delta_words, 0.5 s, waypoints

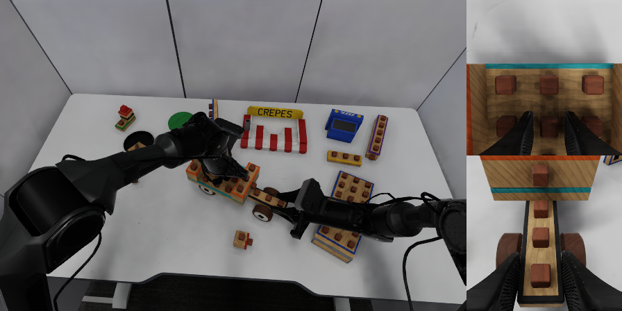R 113 634 288, -77 49 41, 46 -1 89, 31. L -25 608 361, 11 97 22, 89 1 -46, 24. Camera 695, 0 83 56, 100 0 0

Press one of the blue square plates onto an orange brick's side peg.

R close 31 L left 8 up 52 away 29 tipaway 4 ccw 7 tipright 1 open 1
